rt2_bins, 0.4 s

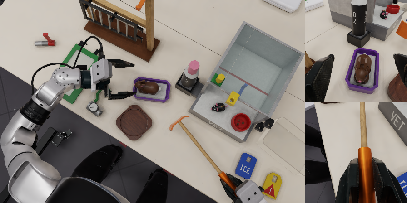R 225 -214 75, 29 79 -54, 94 -35 0, 17. L 322 142 104, 58 -77 -26, -80 -60 0, 77. Camera 145 -36 849, 20 12 -97, 52 -85 0

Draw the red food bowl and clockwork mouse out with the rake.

0 122 128 109 129 128 117 255 128 128 128 128 128 128 17
